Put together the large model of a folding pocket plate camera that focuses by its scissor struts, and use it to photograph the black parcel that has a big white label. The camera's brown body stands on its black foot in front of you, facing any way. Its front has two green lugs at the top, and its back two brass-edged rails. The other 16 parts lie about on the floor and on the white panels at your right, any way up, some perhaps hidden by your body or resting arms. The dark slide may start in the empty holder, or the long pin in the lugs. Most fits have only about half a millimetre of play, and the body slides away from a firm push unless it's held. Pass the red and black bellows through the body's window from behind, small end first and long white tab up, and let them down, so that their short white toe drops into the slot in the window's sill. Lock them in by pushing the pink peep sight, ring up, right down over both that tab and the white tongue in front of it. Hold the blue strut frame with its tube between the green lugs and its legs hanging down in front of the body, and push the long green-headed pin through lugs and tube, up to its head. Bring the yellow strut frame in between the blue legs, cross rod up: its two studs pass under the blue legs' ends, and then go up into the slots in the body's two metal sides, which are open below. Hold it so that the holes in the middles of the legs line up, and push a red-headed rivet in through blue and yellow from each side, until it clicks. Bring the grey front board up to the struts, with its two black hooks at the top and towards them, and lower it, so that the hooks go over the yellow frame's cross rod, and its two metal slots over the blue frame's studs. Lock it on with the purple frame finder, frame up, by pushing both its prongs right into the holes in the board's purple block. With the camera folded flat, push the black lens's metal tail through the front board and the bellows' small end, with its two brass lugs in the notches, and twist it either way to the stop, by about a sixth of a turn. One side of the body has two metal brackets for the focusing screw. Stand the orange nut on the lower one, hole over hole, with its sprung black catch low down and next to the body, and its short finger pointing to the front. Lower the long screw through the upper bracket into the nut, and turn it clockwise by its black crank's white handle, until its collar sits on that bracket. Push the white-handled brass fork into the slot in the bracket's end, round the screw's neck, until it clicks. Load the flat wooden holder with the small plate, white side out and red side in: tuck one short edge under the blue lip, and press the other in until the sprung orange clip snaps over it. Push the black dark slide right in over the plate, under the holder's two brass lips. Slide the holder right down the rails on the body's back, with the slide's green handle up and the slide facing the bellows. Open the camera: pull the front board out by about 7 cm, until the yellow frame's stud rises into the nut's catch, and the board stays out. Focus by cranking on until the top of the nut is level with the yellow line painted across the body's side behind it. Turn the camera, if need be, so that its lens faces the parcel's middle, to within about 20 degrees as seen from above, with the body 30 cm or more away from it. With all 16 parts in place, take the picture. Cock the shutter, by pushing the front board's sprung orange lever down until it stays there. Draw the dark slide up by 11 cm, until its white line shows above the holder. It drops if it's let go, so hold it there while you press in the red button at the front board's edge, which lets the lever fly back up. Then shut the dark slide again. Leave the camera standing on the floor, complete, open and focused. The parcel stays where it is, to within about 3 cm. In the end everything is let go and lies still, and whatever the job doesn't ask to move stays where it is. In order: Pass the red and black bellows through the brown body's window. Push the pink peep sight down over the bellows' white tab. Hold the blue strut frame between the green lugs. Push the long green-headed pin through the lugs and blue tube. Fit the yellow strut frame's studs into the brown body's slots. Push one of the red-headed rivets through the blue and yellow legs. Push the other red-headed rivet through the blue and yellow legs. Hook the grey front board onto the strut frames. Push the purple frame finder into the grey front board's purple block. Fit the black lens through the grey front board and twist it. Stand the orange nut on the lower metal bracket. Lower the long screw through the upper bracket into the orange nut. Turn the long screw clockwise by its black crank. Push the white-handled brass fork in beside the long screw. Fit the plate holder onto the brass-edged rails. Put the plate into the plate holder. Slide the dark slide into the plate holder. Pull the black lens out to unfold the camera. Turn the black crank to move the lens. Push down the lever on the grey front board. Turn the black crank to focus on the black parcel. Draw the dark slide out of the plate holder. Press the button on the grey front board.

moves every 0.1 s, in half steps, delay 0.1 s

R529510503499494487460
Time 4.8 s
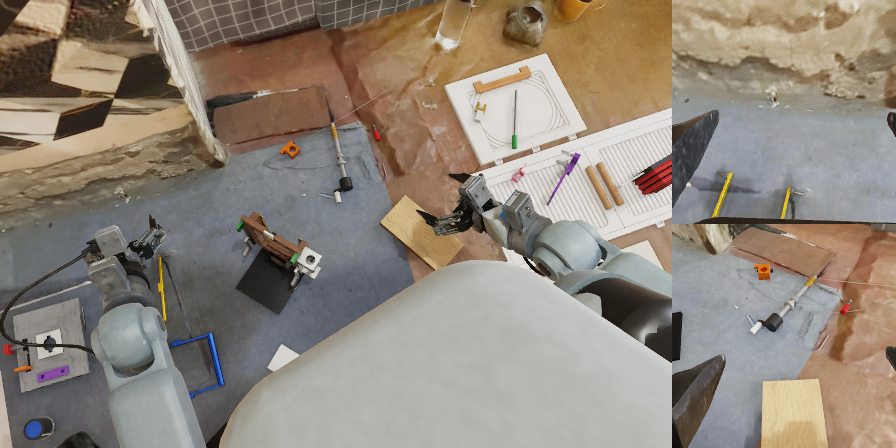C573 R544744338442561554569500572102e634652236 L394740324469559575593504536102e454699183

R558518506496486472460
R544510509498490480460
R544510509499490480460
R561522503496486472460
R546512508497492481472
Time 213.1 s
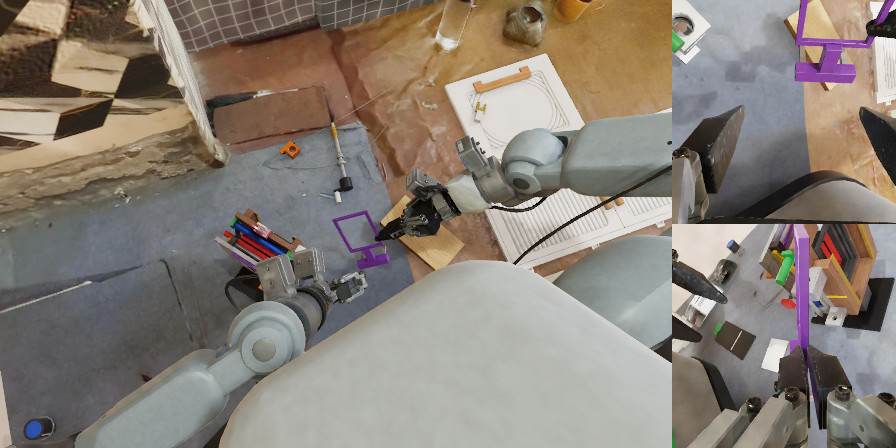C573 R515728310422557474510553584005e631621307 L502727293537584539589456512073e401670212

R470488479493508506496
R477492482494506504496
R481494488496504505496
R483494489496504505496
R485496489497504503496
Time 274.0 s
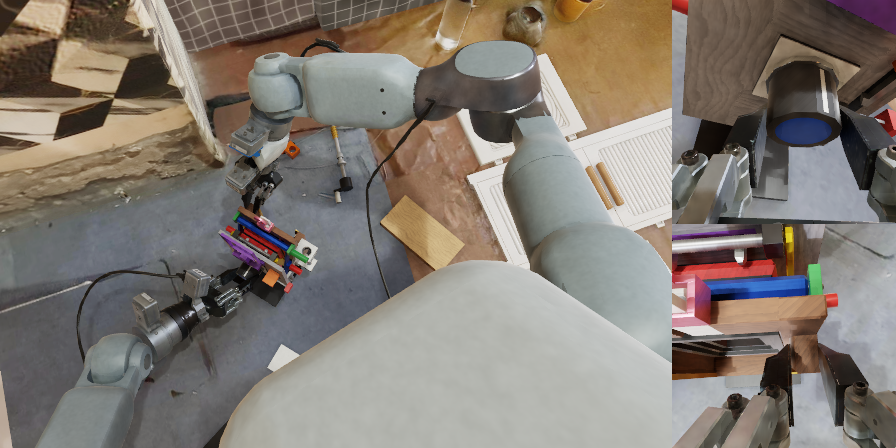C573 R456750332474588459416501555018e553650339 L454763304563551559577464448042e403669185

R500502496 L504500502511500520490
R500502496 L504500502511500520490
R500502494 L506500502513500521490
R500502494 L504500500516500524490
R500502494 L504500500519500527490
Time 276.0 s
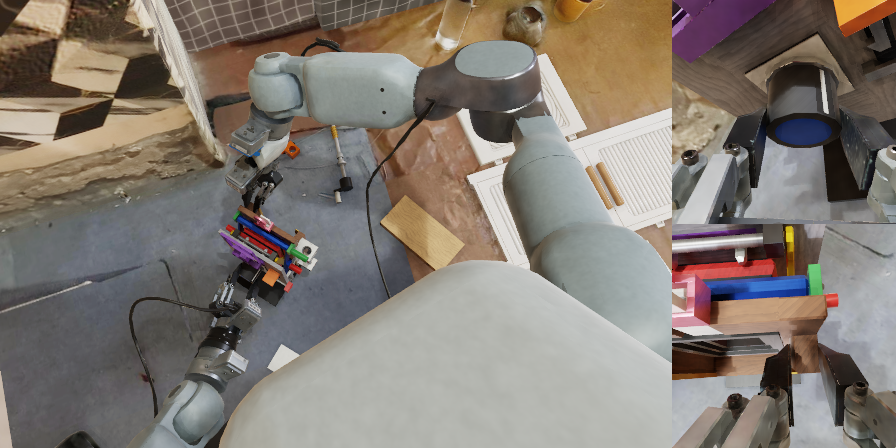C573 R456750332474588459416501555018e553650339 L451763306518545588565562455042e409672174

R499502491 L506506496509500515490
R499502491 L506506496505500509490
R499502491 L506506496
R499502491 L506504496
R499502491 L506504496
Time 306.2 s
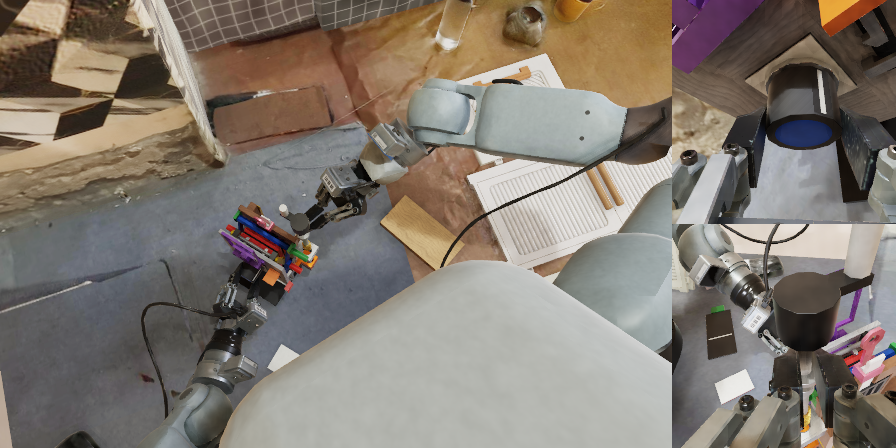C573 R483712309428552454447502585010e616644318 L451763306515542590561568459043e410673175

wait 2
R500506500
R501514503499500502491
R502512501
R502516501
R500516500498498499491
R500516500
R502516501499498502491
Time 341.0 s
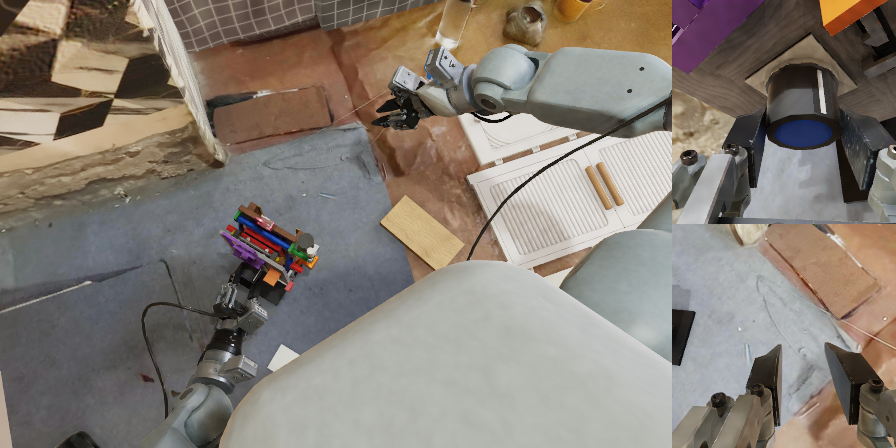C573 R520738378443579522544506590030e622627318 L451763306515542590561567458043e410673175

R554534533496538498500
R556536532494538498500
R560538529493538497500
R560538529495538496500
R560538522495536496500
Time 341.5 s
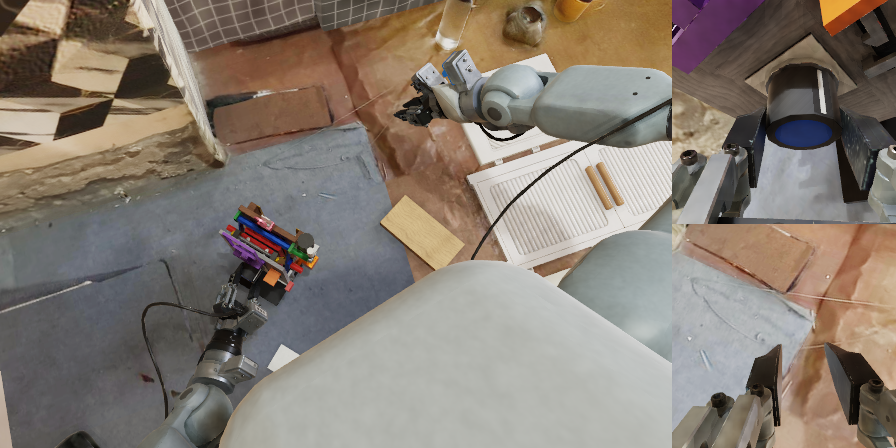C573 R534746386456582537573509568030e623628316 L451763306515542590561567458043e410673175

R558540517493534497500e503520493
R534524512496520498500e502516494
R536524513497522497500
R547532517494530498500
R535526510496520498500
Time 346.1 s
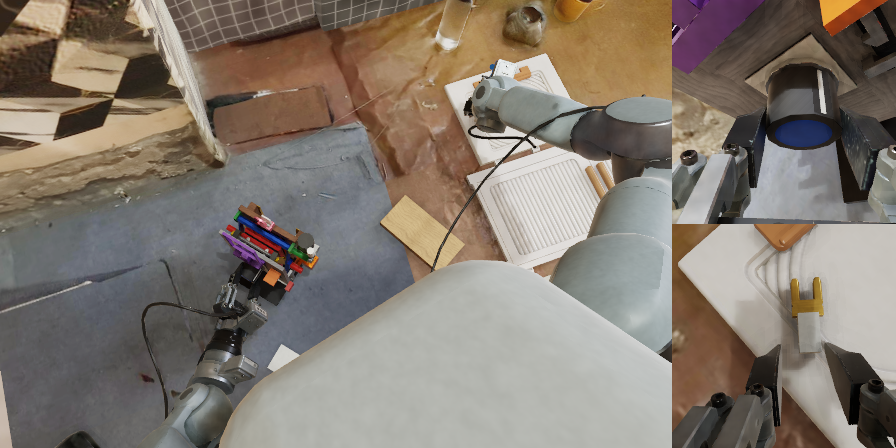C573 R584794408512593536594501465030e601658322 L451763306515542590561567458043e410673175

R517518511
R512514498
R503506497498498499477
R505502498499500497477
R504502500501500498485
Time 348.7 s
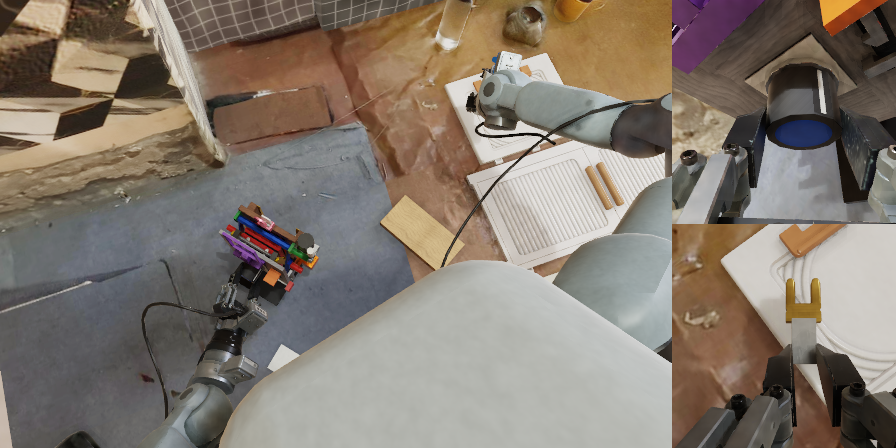C573 R579776401508592538597501476016e615647318 L451763306515542590561567458043e410673175

R460488449502482501490
R455488436502478501490
R464492455501486503490
R466494456499486502490
R461488452502482501490
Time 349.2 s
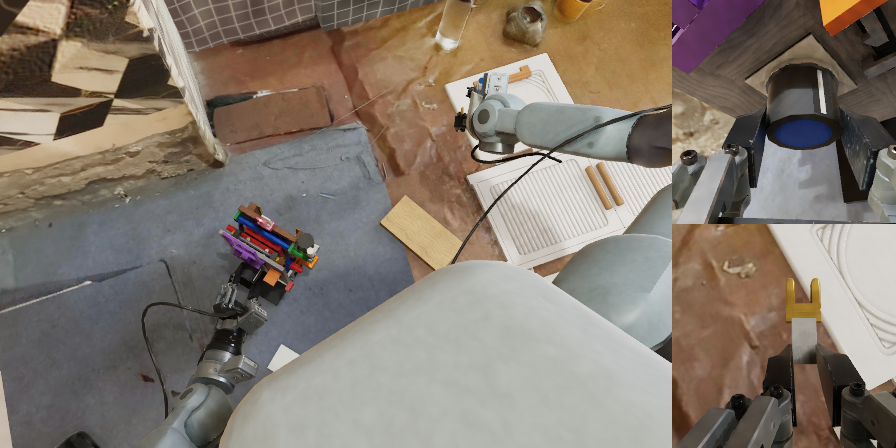C573 R571773391502591541599502490016e619643315 L451763306515542590561567458043e410673175

R454488438502478501490e520492482
R468494452499486502490e515498485
R466492456499488502490
R462484454502484501490
R451486441501480503490
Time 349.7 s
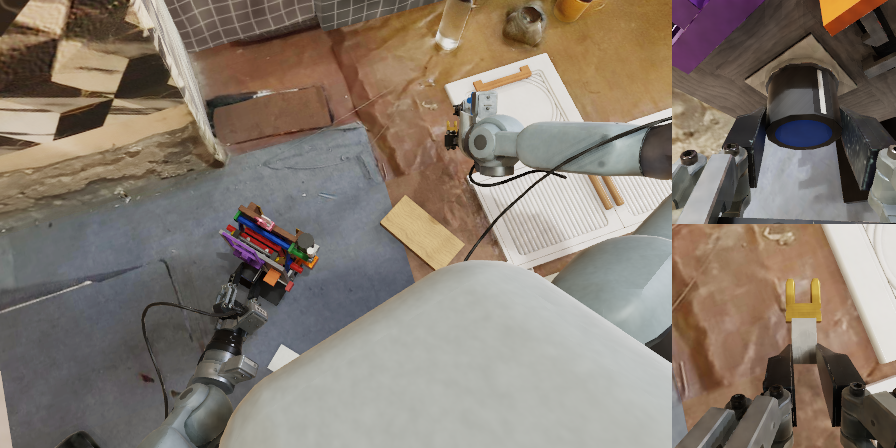C573 R561770379495590543600503505016e623641313 L451763306515542590561567458043e410673175

R469494455502486501490
R471492456502486501490
R463488448502482501490
R454488438499480502490
R469492455499486502490
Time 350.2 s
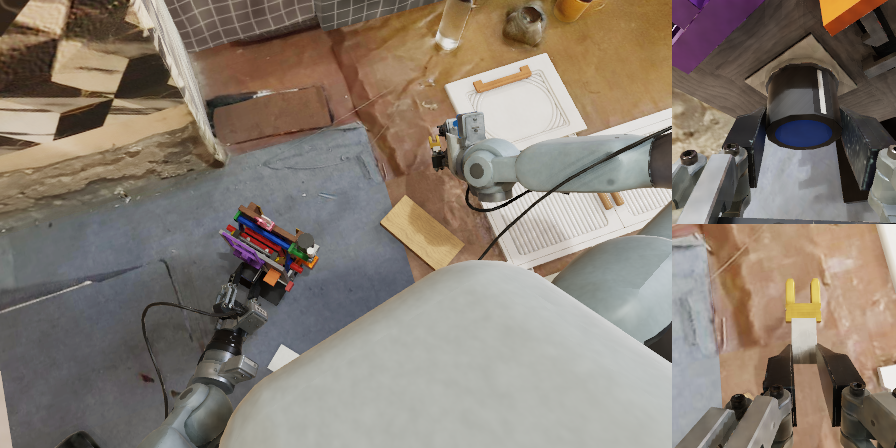C573 R551767366487589543598504520016e624639312 L451763306515542590561567458043e410673175

R472492458502486501490
R464490451502482501490
R453488435499480502490
R471492456500488500490e506506490
R472492456502488501490e506508490
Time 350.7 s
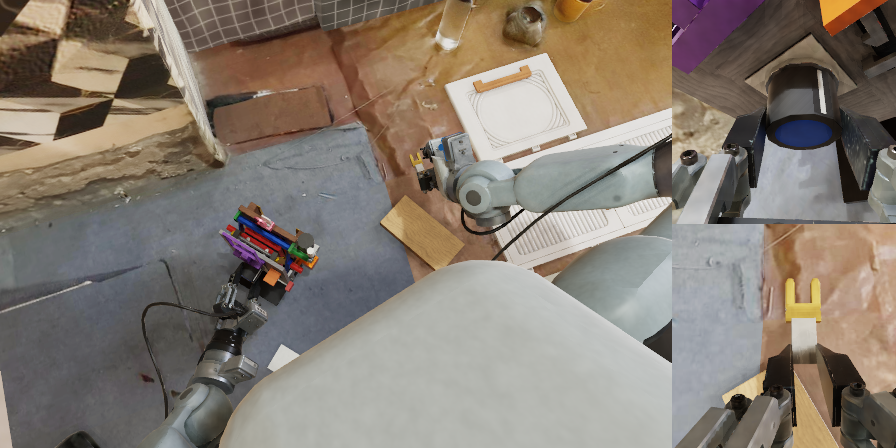C573 R543765355481589542594504534016e625639311 L451763306515542590561567458043e410673175

R460488449502482501490
R450486438501480503490
R466492456499486502490
R470494453499486502490
R460488449502482501490
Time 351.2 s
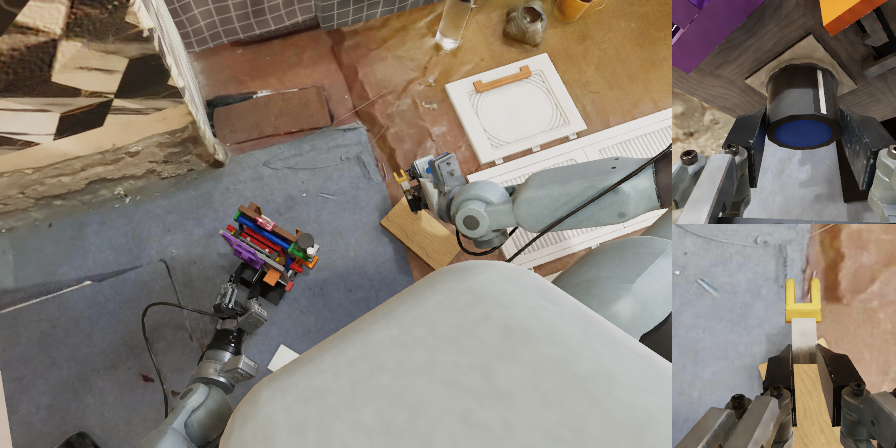C573 R534762345474587542588504547016e625640310 L451763306515542590561567458043e410673175

R451488435501480503490
R465492453499486502490
R471494454500488500490
R462488450502484501490
R449486434499480502490
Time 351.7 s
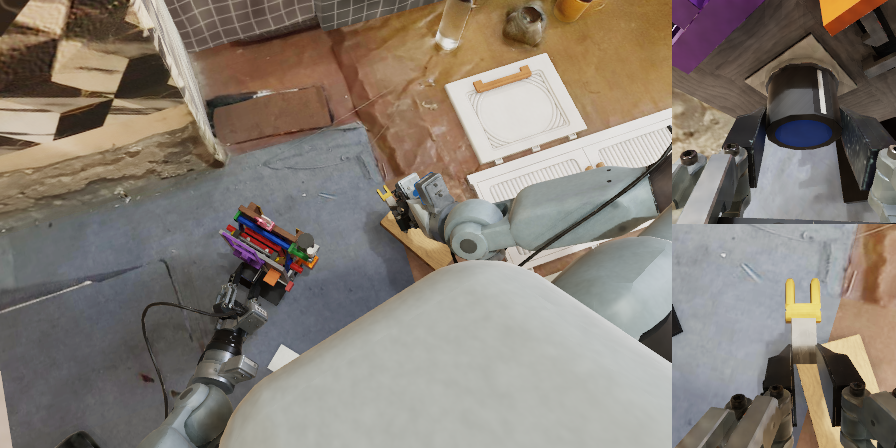C573 R524759333468586539580503559016e624643310 L451763306515542590561567458043e410673175

R469492455499486502490e500516489
R468492457501486503490e500518489
R462488450502482501490
R448484436501480503490
R466490456499488502490
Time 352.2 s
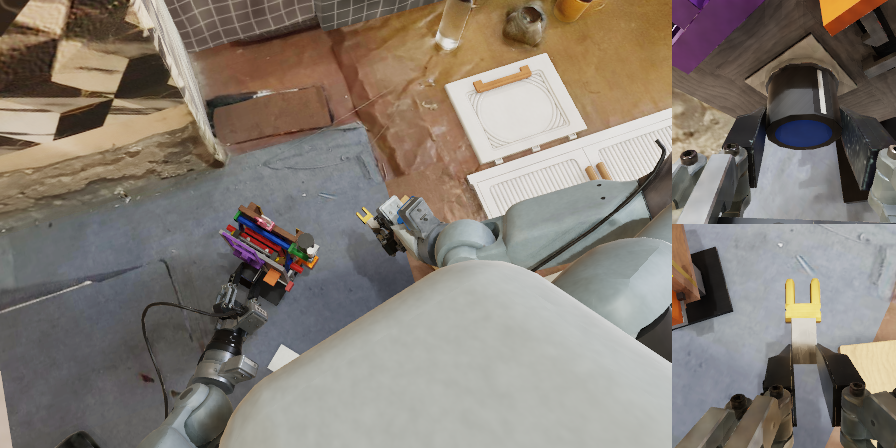C573 R515756321461585535570503571016e623647309 L451763306515542590561567458043e410673175

R468492457499486502490
R462488450502482501490
R455486441501480503490
R468490457501486503490
R475492466500490500490e495520491
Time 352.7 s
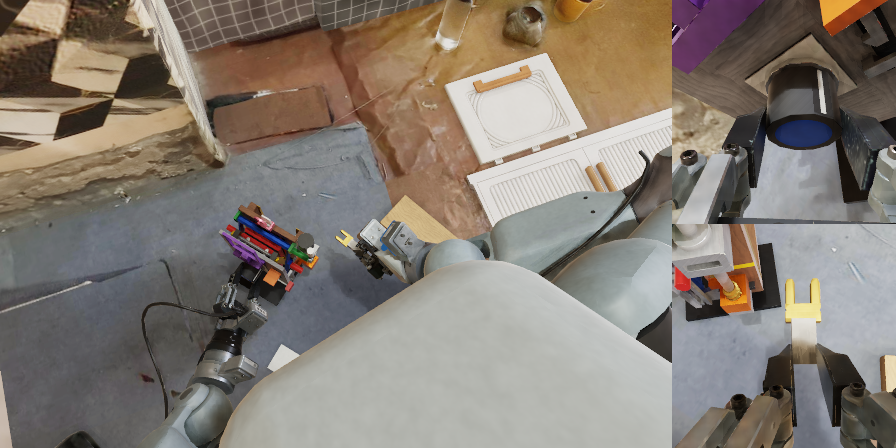C573 R506754310455584531560503580016e620652309 L451763306515542590561567458043e410673175

R474492468500490500490e495522491
R473490470499490502490
R482494475500492500490
R485494479502494501490
R486496481501494503490
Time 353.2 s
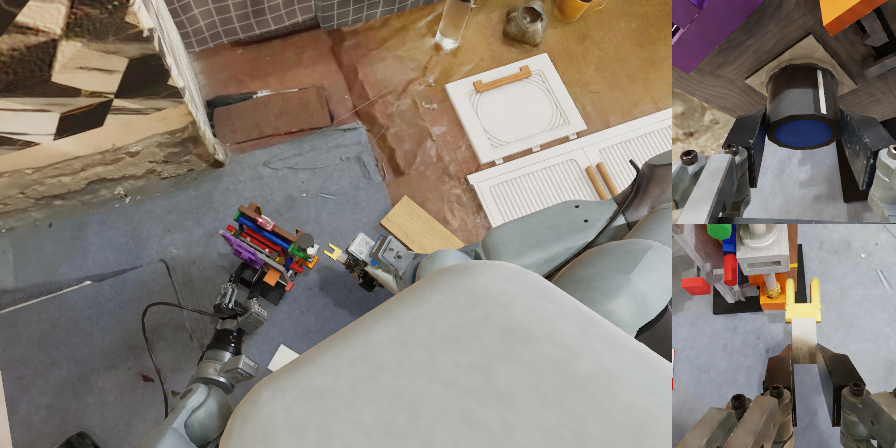C573 R501752304453584528554501584016e619656308 L451763306515542590561567458043e410673175

R490498483
R492498484498496499490
R491496485500496500490
R490496487500496500490
R494498489
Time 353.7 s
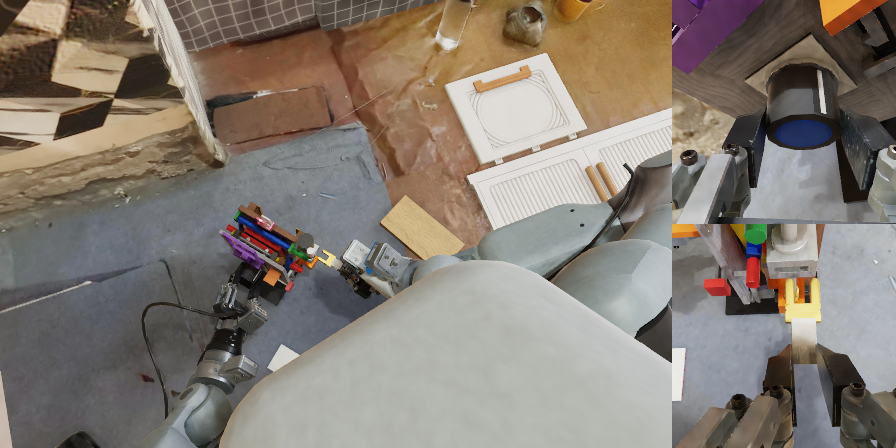C573 R499752301452584527551501586016e617657308 L451763306515542590561567458043e410673175

R496498494
R500500496
R500500496
hold
hold
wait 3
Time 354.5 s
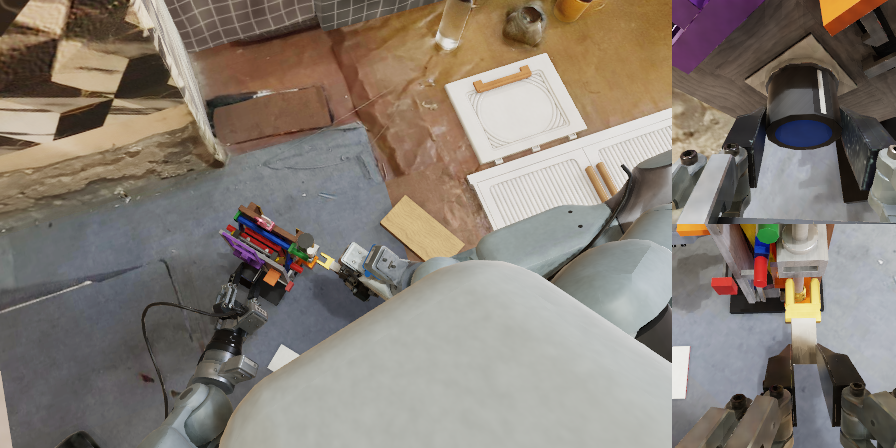C573 R499751300452584526550502586016e617658308 L451763306515542590561567458043e410673175

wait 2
R497500503
R494500504
R493500506499500502490
R495502507
R499502508
R500502506
R500500504
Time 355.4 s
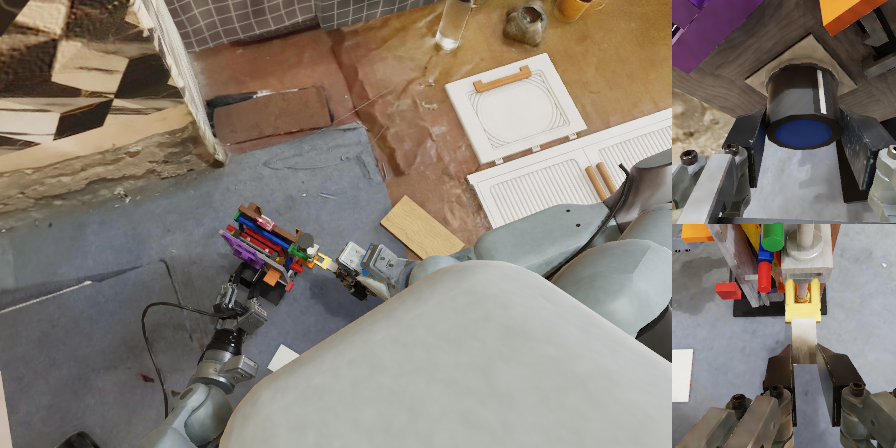C573 R497751300451583526550503587016e617658308 L451763306515542590561567458043e410673175

R500502504
R500502504
R500500504
R500500504
R500500504
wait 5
R501502503
R503504503
R503502503
R501502503
hold
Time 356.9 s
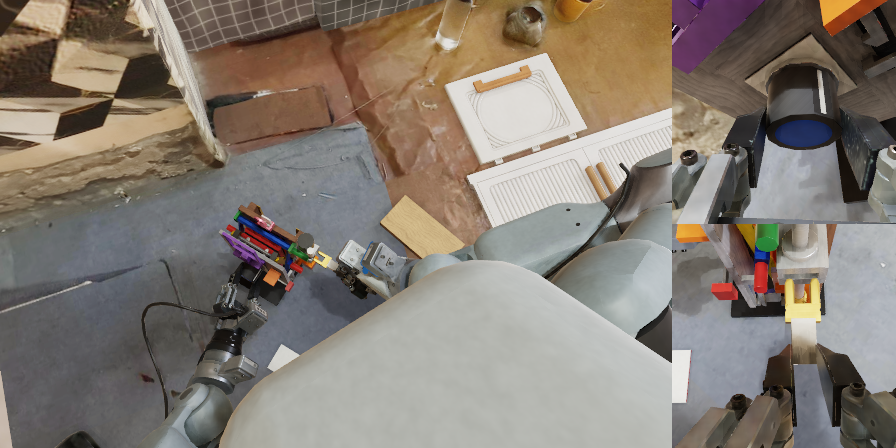C573 R498752301451583526550503586016e617658308 L451763306515542590561567458043e410673175

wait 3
R497498501
R496498500
R496498500
R496500500
R494500504
R491500505
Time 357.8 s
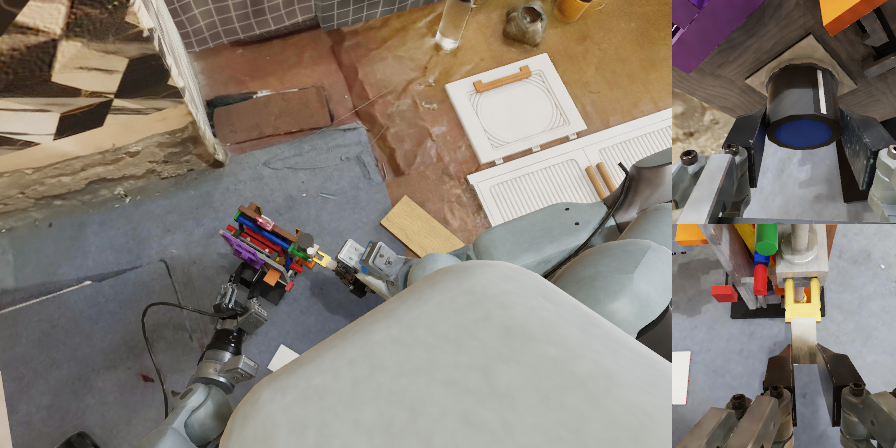C573 R497752301452584526550502587016e616659308 L451763306515542590561567458043e410673175

R489498506
R486496507
R486496507
R491496505
R491496505
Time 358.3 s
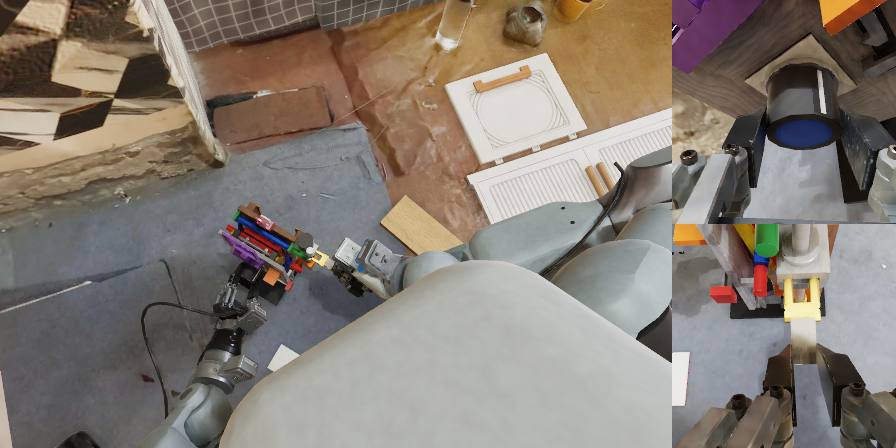C573 R496752302452584525550502587016e615659309 L451763306514542590561568459043e410673175

R494496504
R494496504
R494496504
R494496504
R494496504
R494496504
R494496504
R494496504
R494496504
R494496504
R494494504
R494492504
R494492504
R494492504
R494492504
R494492504
R494492504
R494492504
R494492504
R495494502
R495494502
R495496502
R497496503
R497496501
R497496503
R497496503
R497496503
R497496503
R497496503
R497496501
R497496501
R497498501
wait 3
R495498502
R491498505
R489498506
R489500506
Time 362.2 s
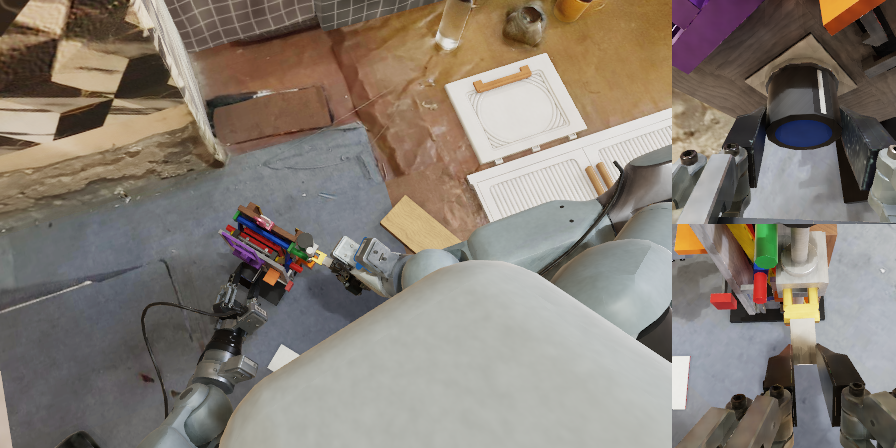C573 R495751303452584526550502587016e615660309 L451763306514542590561568459043e410673175

R488500508
R488500508498498499490
R491500505
R495500502
hold
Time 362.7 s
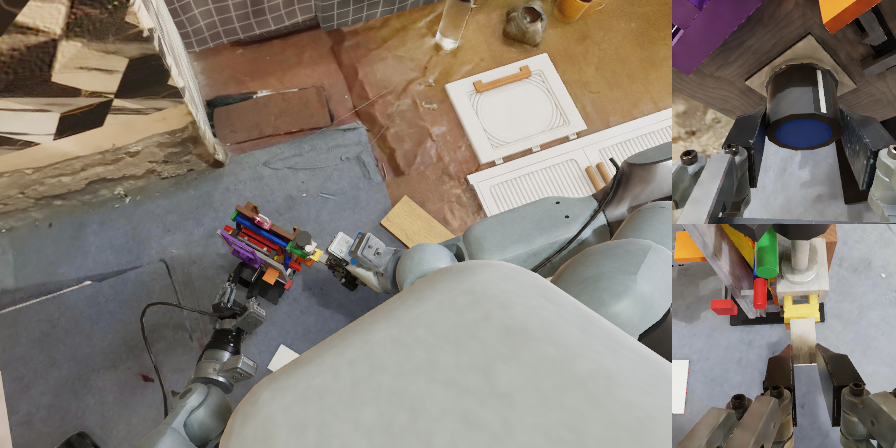C573 R494751304452584525549502587016e614660310 L451763306514542590561568459043e410673175

hold
R502504496
R503504497
R503504497
R503504497
R503504497
R503504497
R503504497
R503504497
R502504496
R502506496
R503508499
R503506497501500498514
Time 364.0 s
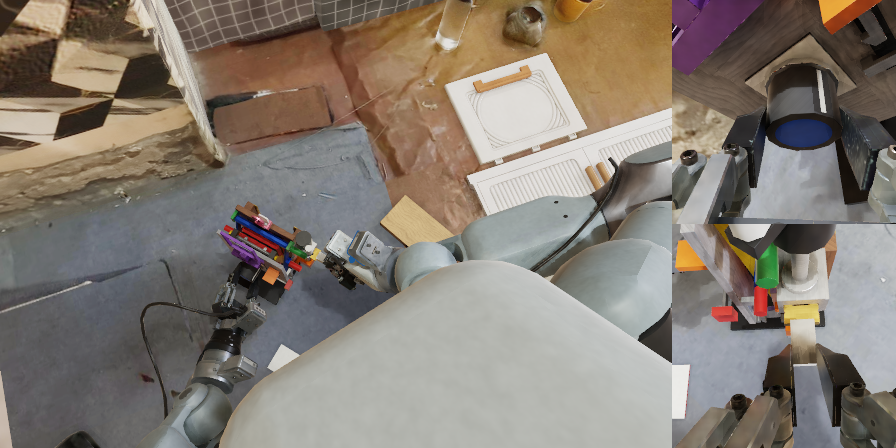C573 R492750305451583525550503587016e613660310 L451763306514542590561568459043e410673175

R503506497501500498510
R504506495501500498507
R508506497
R508508497
R508508497
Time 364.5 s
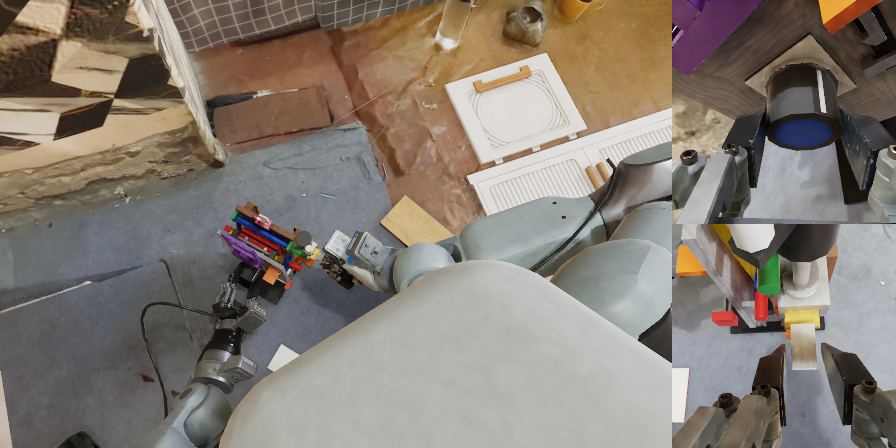C573 R492750305451583526550502587025e613661310 L451763306514542590561568459043e410673175

R516506492498500495500
R525504486495502491500
R529502486496502490500
R527500487497502490500
R519502490498502495500
R511502494497500497482e499492508
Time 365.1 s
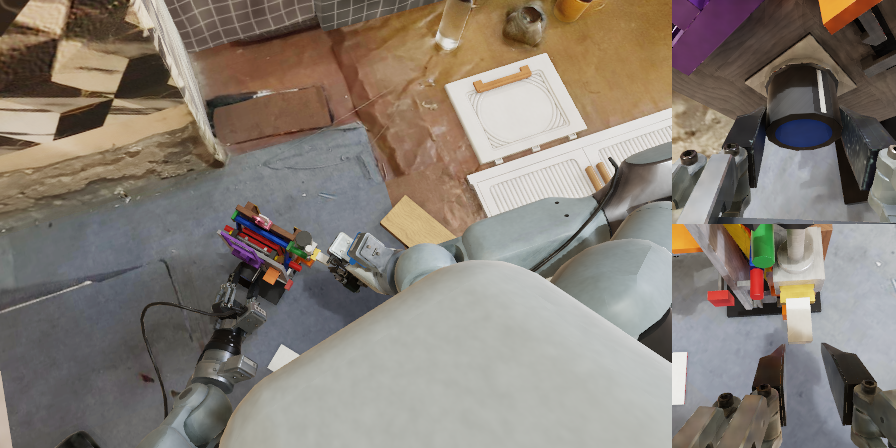C573 R496750303456587524551502586025e614660310 L451763306514542590561568459043e410673175

R510504497499500497482e498492510
R505502498501500498489
R509504495
R506504496
R507504494
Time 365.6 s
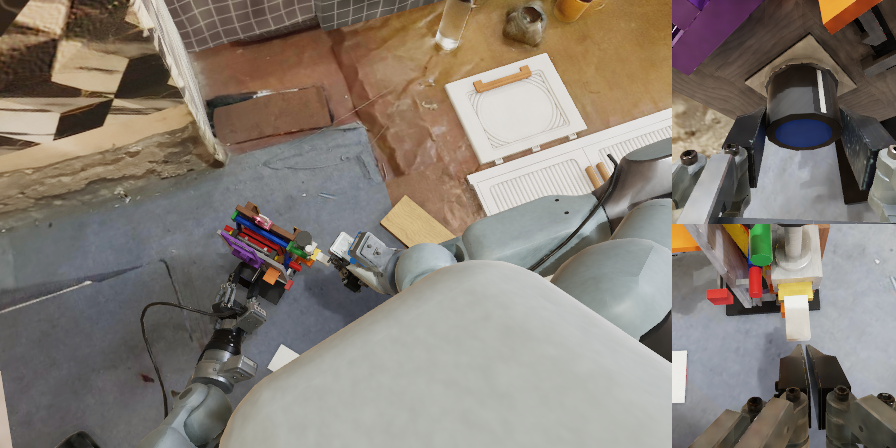C573 R496750303457587525552502586004e613660311 L451763306514542590561568459043e410673175

R507504494
R501504498
R495506502
R497506503
R500506504
R496504505
R493504506e488498514
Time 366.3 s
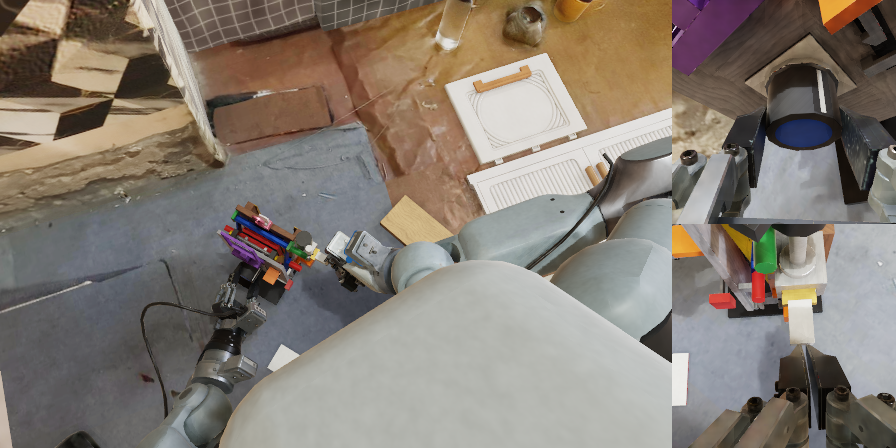C573 R494750303457587524551502586004e612660312 L451763306514542590561568459043e410673175

R495502507e486494518
R501504503
R503506499
R504506500
R504504500
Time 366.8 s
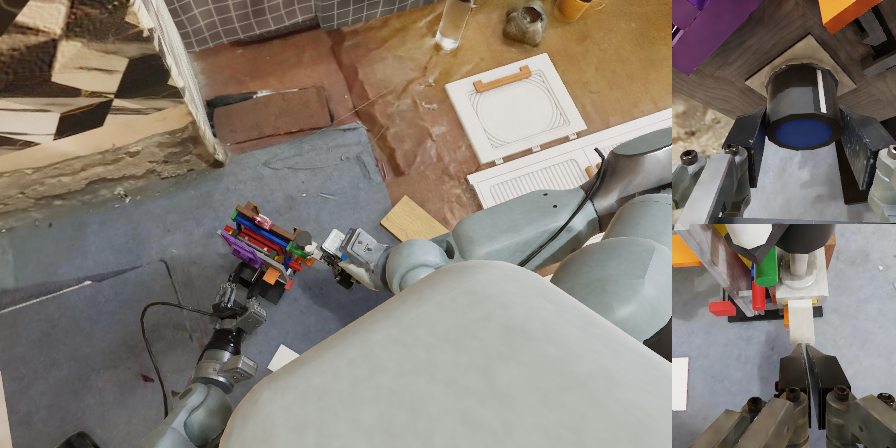C573 R493750304457587524551502586004e610660314 L451763306514542590561568459043e410673175

R504504500
R504504500
R504504500
R504504500
R504502502
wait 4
R503502499500500500516 L500500500500500500514
R503502499500500500516 L500500500500500500511
R501502498500500500512 L496500500500500500508
R501500498 L490496504
L490498504
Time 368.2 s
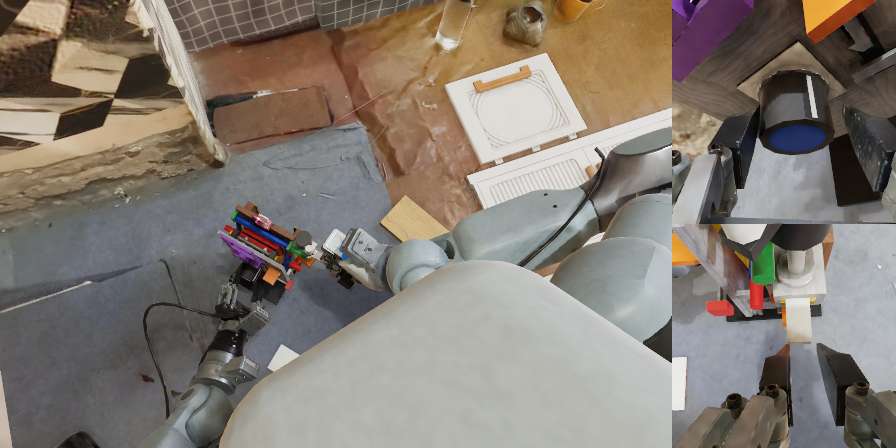C573 R493750304457587524552502586020e611659313 L453763306516542589561567458053e410672174

L490498504
L488498504
R521488487 L484488481
R540474475 L481478458
R549470475503490497540 L481478440494490498519
R547468480510482497540 L485478437490482492519
R535480499514478497540 L494486457489480489514
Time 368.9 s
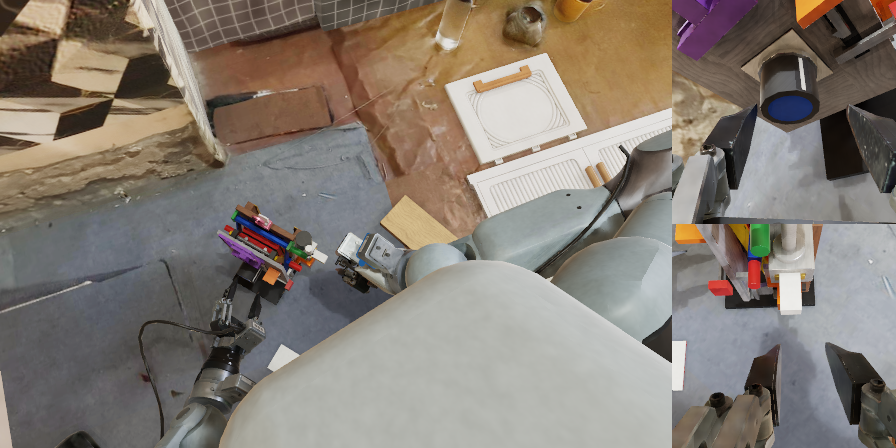C573 R502745302456586526547497588050e616652313 L451760294513546588565563458068e408667169

R521490506517474496540 L494496478489478491500
R516494519519472495540 L495500491487476488500
R517496522520470493527 L497504490485472485500
R515498526522470494512 L497506490484472487500
R516500524522470494500 L499506491485472485500
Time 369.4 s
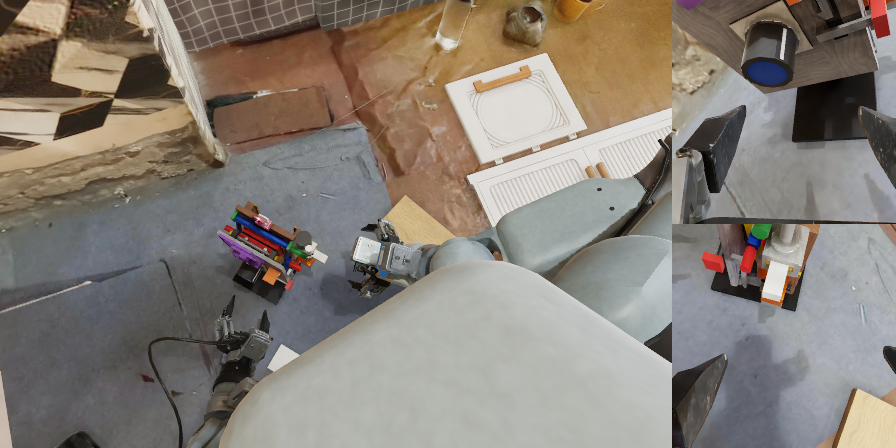C573 R507743307452583530521478595101e621643313 L453763287501558581580548465072e411667164

R520502525520470493500 L497506490483470484500
R519500527520472493500 L497506490482470486500
R518500529522472494500 L499506491484472487500
R518500525522470494500 L497508490484472487500
R520500525522470494500 L494510489482470486500
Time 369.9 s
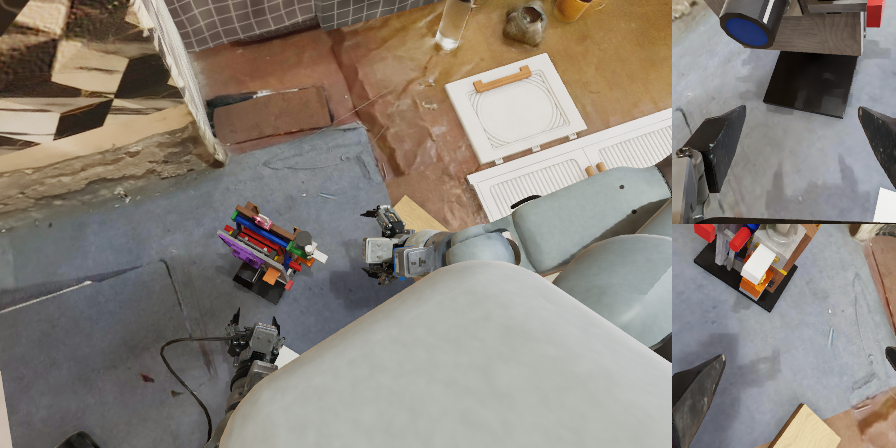C573 R511742314447579532493458591101e624635313 L456767282491572569593530480072e418672162

R519500527520472493500 L496508490482470486500
R519502527520472493500 L496508490484470487500
R519500527522472494500 L494508489484470487500
R522504524520474493500 L493510486482472486500
R521504524518474492500 L492510488482472486500
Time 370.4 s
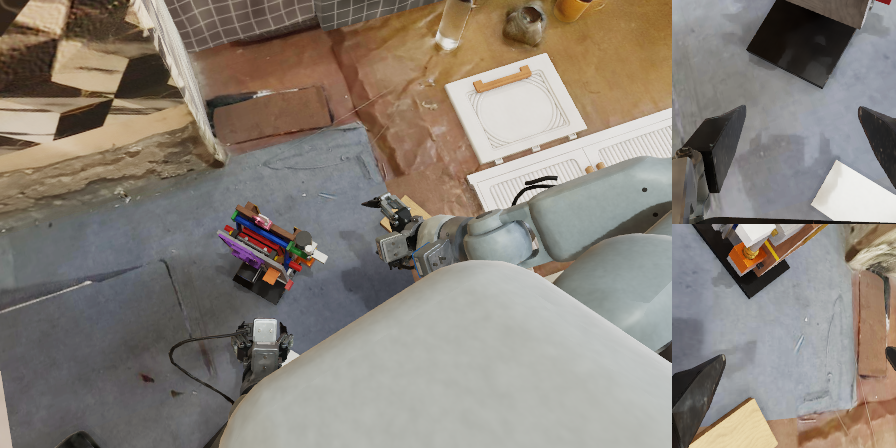C573 R515742321442575532468443575101e627628311 L459771277488585552599514501072e427679162

R520506521518476492500 L492512488482470486500
R520506521519476495500 L495512487482470486500e520524521
R521508517517476494500 L493512484481470488500e508520527
R525510519518478492500 L491510490483472489500
R524510516518478492500 L495512491482472486500
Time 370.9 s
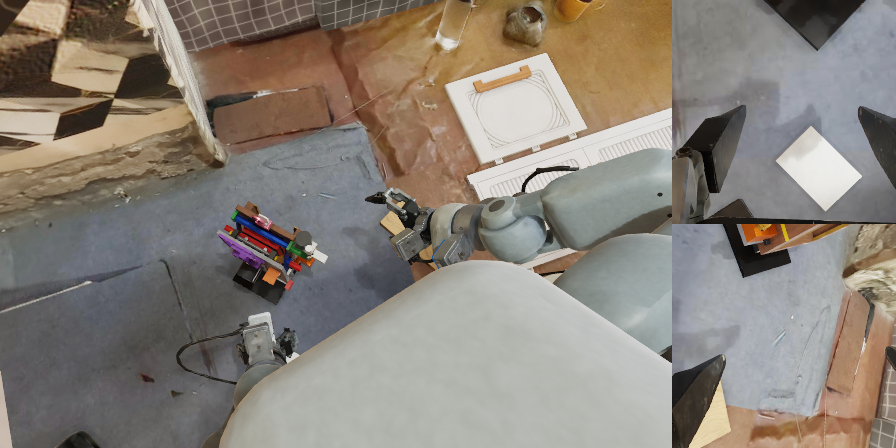C573 R519742326438572531450433554101e629624310 L462774272491594534597501525072e435685165

R524512514519478490500 L489516485481472488500e519520523
R525516512517480490500 L492516484481472488500e506516528
R525516508516482492500 L489514485481472488500
R525516508516482492500 L492514488481470488500
R526518506515482491500 L489516485479470487500e498514532
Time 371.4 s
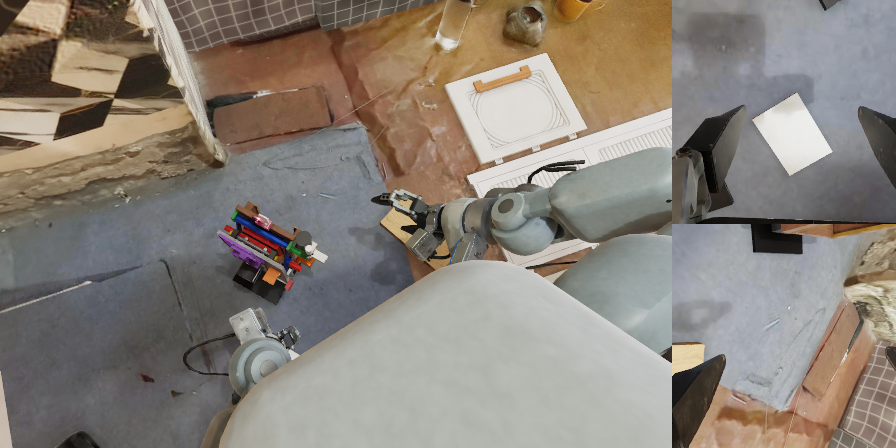C573 R524745329437571531436430531101e630623309 L465777267499599515587494549072e441691170

R527520502515484491500 L492518482479472487500e479508535
R528522501515486491500 L485516485480474490500
R527524498513486490500 L493516484479472487500
R525522497513486490500 L491516485479472487500e480504528
R535534493518484488500 L489516485481472488500e462498530
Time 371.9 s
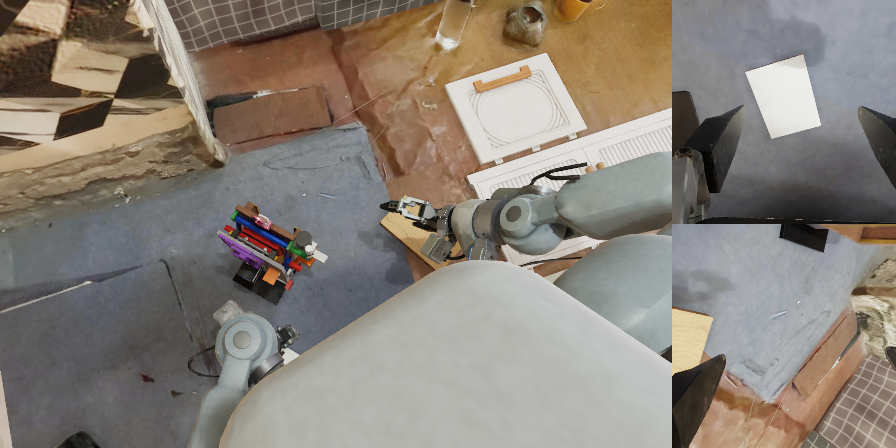C573 R530749330438572532428432512101e630623309 L469781262514599498571492570072e442694176

R545546486524480484500 L483516482480472490500
R551552482523478481500 L492516482479472487500
R549552481523480481500 L493516484480472485500e472496525
R550552484525480482500 L488510493488482493500e452488522
R550552479522478483500 L476506496495496502500
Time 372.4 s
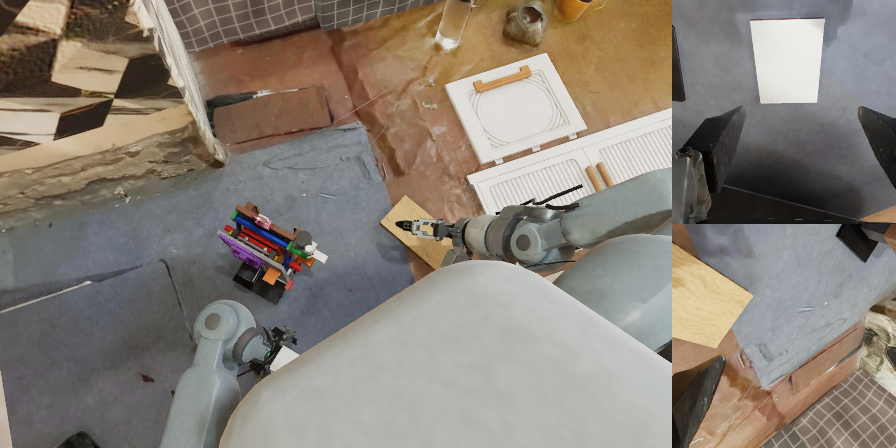C573 R540759327442572537419444482101e628627310 L470784258526596487552497585072e437694182

R552552484523478481500 L489500500
R552552484525480482500 L489500500e461484512
R551552482525480482500e497538492 L487500501e449480514
R551552480525478482500e499538487 L480500501
R550550488525480482500 L488500502
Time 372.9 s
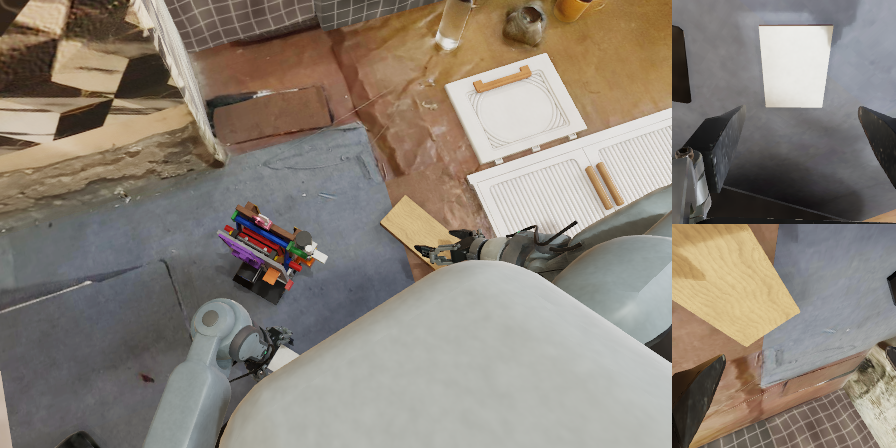C573 R552771323445572542419465454101e626635310 L470784258526596487553497585072e429691184

R550550488525480482500 L489500500e467484512
R549550486525480482500 L488500502e457480515
R552552483525480482500 L482500501
R534532490513488490500e509526473 L488500502
R529528497512492492500 L487500501
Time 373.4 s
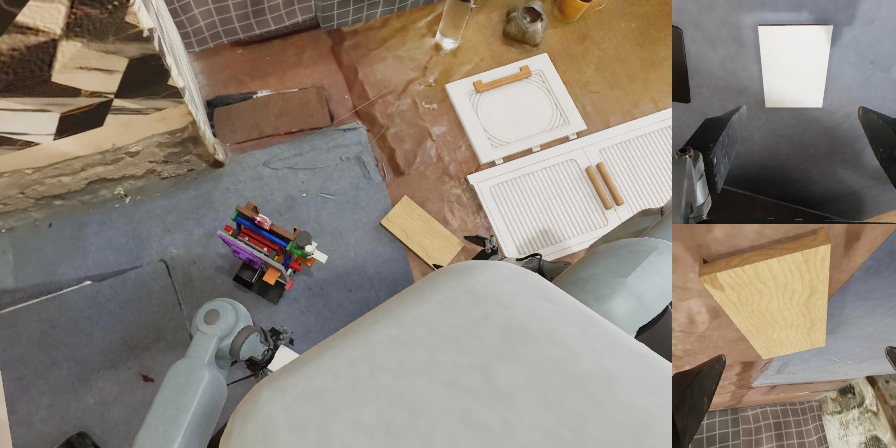C573 R562781320447570547425486435101e625644307 L470784258526596487553497585072e423688187

R526528500517488490500 L487500501e466482514
R527532492513488488500 L491500501e460478518
R512526503507494494500 L487500501
R498522510 L493500501
R493518508e507516477 L493500501
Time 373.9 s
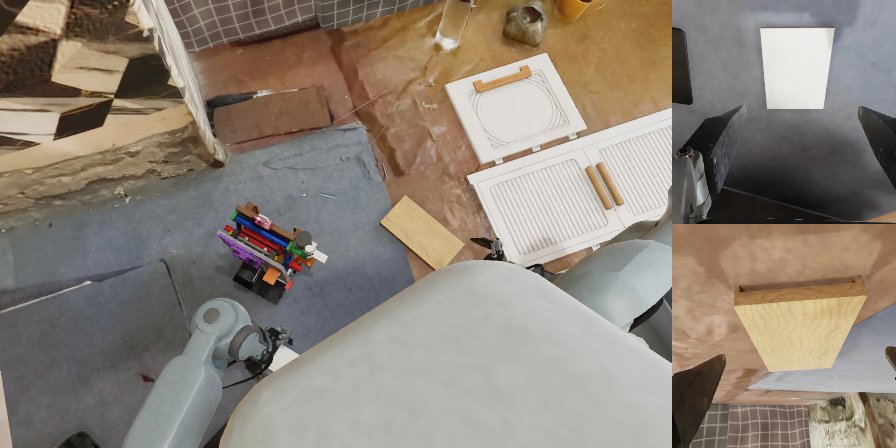C573 R565787320447569549430497429101e625650304 L470784258526596487553497585072e419685189

R494514510503500499500e511512474 L493500501e475484514
R496512509 L493500501e469480518
R495512507 L488500502
R494512508 L496500500
R494510508e506510481 L496500500
